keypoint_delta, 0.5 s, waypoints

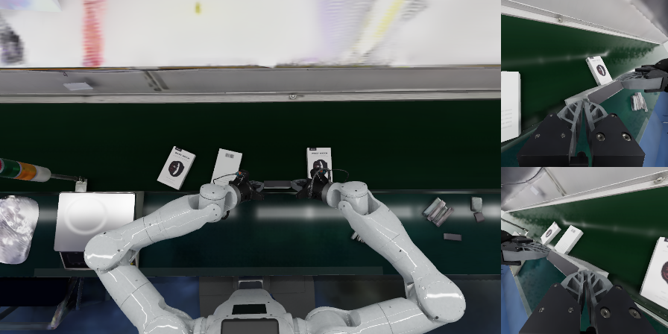R 155 1062 124, -62 73 30, 77 48 42, 0. L 36 1065 122, 62 73 30, 77 -48 -41, 0. Camera 1221, 0 98 17, 100 0 0

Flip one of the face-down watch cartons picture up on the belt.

R496504515498494508497502491 L503503516501495508502502491
